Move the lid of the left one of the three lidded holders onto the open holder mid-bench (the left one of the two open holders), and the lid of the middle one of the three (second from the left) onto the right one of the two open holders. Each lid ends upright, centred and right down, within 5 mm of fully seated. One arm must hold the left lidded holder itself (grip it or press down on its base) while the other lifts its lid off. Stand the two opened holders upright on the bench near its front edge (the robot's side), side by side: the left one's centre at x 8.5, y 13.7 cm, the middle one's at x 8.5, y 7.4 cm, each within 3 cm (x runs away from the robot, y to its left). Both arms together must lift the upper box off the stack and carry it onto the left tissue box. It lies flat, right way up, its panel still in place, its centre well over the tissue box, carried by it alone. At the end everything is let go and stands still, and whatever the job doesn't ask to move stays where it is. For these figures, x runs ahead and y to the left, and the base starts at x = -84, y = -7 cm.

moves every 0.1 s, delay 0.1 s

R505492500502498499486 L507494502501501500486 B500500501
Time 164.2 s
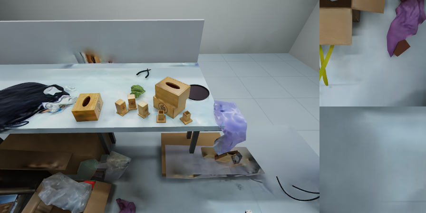C542 R608743301500594534600499503084e615646196 L385744280500594534600501498083e382639179 E500542

R508484497504497499486 L513489502502503500486
R516469495507495499500 L525479504503506500500
R524458494509492499500 L535471506504508500500e497495493
R529448494510490499500 L544465508505509499500e496495494
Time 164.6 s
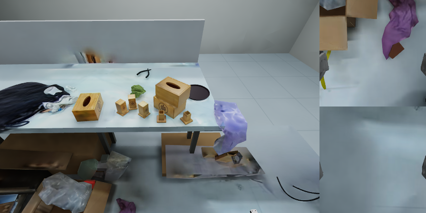C542 R613733301499591542599496510070e622642190 L394737282502593537600501492069e383638177 E500542

R532443491510489498500 L547462509505510499500
R531439492509488499500 L547461509505510499500
R529440491507488500500 L550460509506511499500
R526437493505487500500 L548460509506510498500e495501505
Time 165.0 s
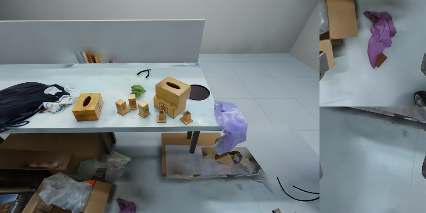C542 R625708299492584554596492526070e646628179 L413720287509590543597501477069e384637176 E500542

R524437493503486500500 L548461508505510498500e490503510
R522437494501484500500 L549461509505511498500
R520436495499484499500 L547460510505510498500
R515434497497483498500 L549460510506510498500
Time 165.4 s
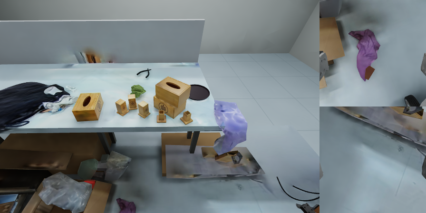C542 R635681298480581554588491546070e674605180 L434703291519586548593500463069e384639180 E500542

R511434498495481498500 L549460510506510497500e500511524
R507434501493480497500 L549460510505510497500e498513531
R503433503492479496500 L549460510505511498500
R497434509491476494500 L549459511505510497500
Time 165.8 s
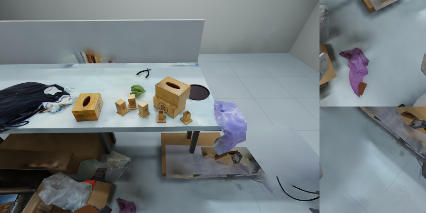C542 R639652298469586540571493570070e696577195 L455686296529581551586501449069e388643190 E500542

R492435513490475493500 L549459510505510496500
R485440519490473491500 L549459510505510496500e513512543
R480444526491471491500 L549459510505510496500e513511549
R474453535493470494500 L550458511505511496500
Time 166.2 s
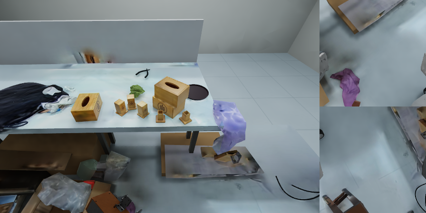C542 R635625305469594514538499592070e705553227 L476668300541576551577500437069e397648205 E500542

R469460544495470496500 L548458512505510496500
R466473551497471500500 L549458510504510495500
R464484554499472504500 L550458511504510495500e522499558
R466495556498474509500 L549459510504510496500e519496563
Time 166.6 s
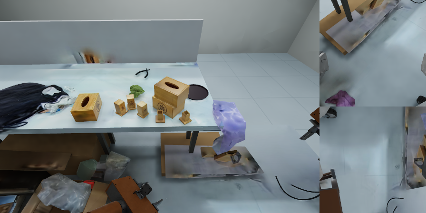C542 R622610326470595495493503600070e696529265 L497650304554570547567499425069e408650224 E500542

R468503557497475513500 L549457511505511496500
R471508553496480516500 L545461511504509495500
R476514546495484516500 L541465509503508496500e518487549
R482509533496489512500 L529475506502506497500e506488547
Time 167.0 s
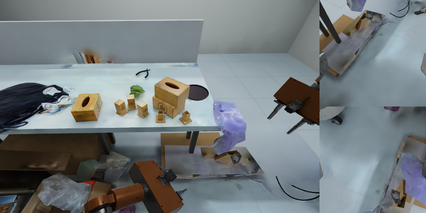C542 R609610350457588480458500591070e680526292 L518633308565564542555499416069e418646245 E500542

R491509519496494507500 L518483506502504498500
R493505507498497504500 L508493502
R498502502 L503498500e497498507
Le496499505
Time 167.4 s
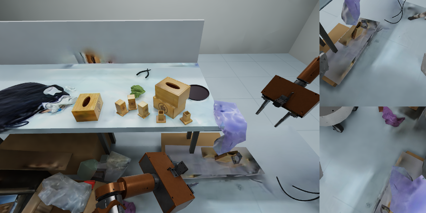C542 R605613357451583472450500587070e671531302 L524627310568562540550500414069e421643257 E500542

hold
hold
B505499504
B509498507
B514496510
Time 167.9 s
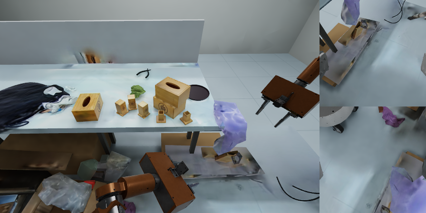C542 R605613358451582472450500587070e671531303 L524627310568562540550500414069e420643258 E500542

B517495511
B519495512
B519495513
B519495513
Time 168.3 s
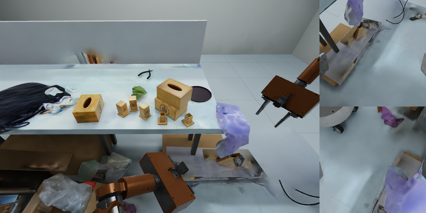C542 R605614355450582472451500587070e670532299 L524628308568562539550500413069e419644256 E500542

B519495513
B518495513
B518495513
B518494513
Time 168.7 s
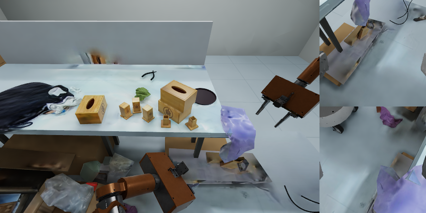C543 R607614355450582472451500587070e672533300 L526629308568562539550500413069e421644257 E500542

B518494513
B519494514
B519495513
B519495513
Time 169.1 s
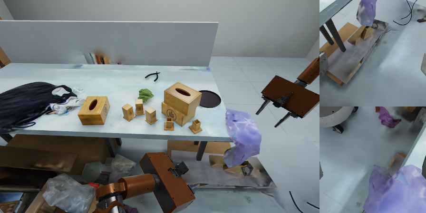C542 R603612351451582472451500587070e668530296 L522626304568561539550500413069e417642253 E500542

B519495513
B518495513
B518494513
B518494514
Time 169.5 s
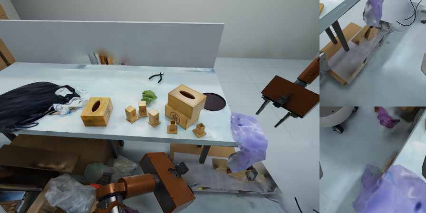C542 R607616352450582473451500587070e672534296 L526630305569561539549500413069e421646255 E500542

B518494514
B519495513
B519495513
B519495513
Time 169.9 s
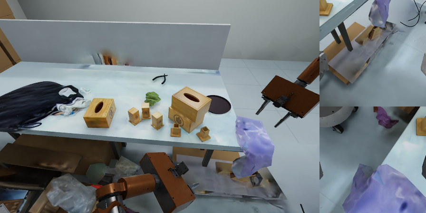C543 R604615352450582473452500587070e669534296 L523630306569561538549500413069e418645255 E500542

B519495513
B518494513
B518494513
B518494513
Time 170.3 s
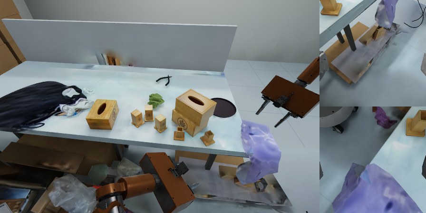C542 R605613354451582472450500587070e670531299 L524627306568561540550500414069e420642255 E500542

B518495513
B518495513
B519495513
B519495514
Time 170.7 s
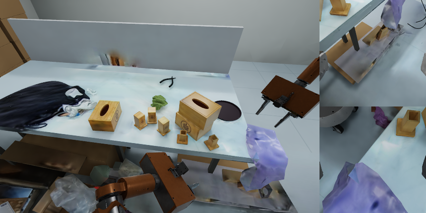C543 R605615353450582472451500587070e671534298 L525630306568561539550500413069e420645255 E500542

B519494514
B518494513
B518494513
B518495513
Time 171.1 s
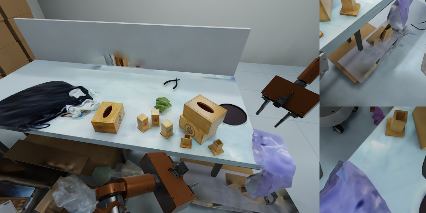C542 R606612352450582472451500587070e671530297 L525626305568561539550500413069e420642254 E500542

B518495513
B519495513
B519494513
B519494513
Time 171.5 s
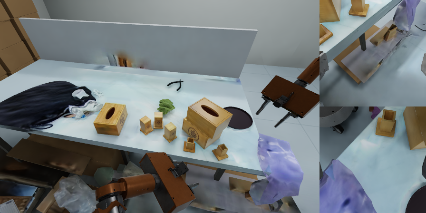C542 R605614354450582473451500587070e670532298 L524628307569562539549500413069e419643256 E500542

B518494513
B518495513
B518495513
B518495514
